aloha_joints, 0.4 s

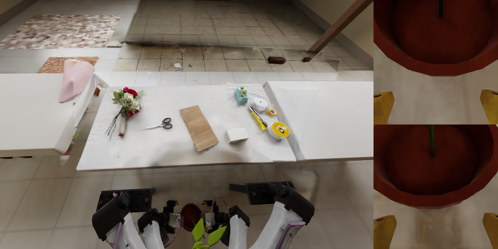R joints 134 187 53 80 32 36, -130 -50 114, 4 72 -69, 100 -5 1, 94. L joints -142 188 42 82 -28 -43, -121 121 116, -3 -61 -79, -100 5 0, 93. Camera 65 72 971, 45 -5 -89, -4 -100 3
[-2.486, 3.278, 0.739, 1.431, -0.489, -0.745, 0.99, 2.345, 3.265, 0.917, 1.396, 0.563, 0.634, 0.99]

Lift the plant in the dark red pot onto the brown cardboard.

[-2.486, 3.278, 0.739, 1.431, -0.489, -0.745, 1.00, 2.343, 3.264, 0.916, 1.403, 0.574, 0.629, 1.00]
